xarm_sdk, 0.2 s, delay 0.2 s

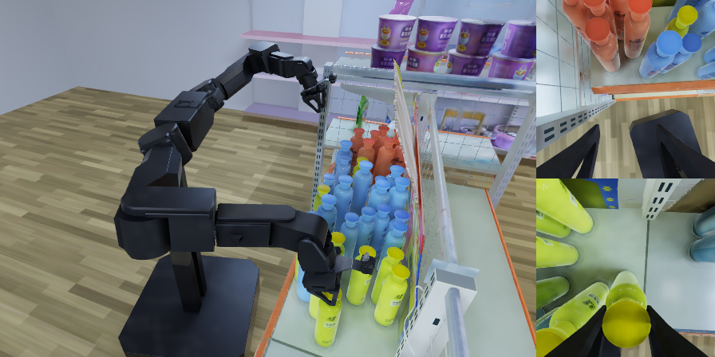R 586 -521 175, 34 -6 -94, -20 -98 0, 38. L 560 238 300, 46 -14 -88, -29 -96 0, 54. Base. Camera 498 -962 770, -10 82 -56, 99 12 0
right.set_servo_cartesian([586.1, -520.9, 175.0, -179.8, -20.4, -11.4])
right.set_gripper_position(326)
left.set_servo_cartesian([560.3, 238.3, 299.8, 179.9, -28.7, -16.8])
left.set_gripper_position(462)
base.move(0.0, 0.0, 0.0)

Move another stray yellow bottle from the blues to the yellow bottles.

right.set_servo_cartesian([586.4, -521.0, 174.5, -179.8, -20.5, -11.4])
right.set_gripper_position(496)
left.set_servo_cartesian([560.3, 238.3, 299.8, 180.0, -28.8, -16.8])
left.set_gripper_position(477)
